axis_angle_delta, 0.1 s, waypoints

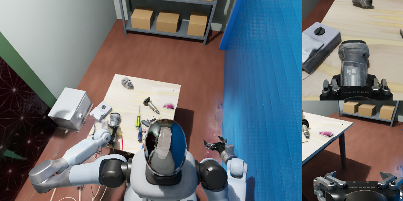R 300 -335 110, 79 21 -58, 26 -97 1, 103. L 429 358 26, 65 -1 -76, -1 -100 0, 63. Camera -171 25 1275, 55 4 -83, 3 -100 -2

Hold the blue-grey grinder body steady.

left position: -0.3 0.1 2.9; rotation: 0.00 -0.35 -0.94 0.6; gripper: 2.3
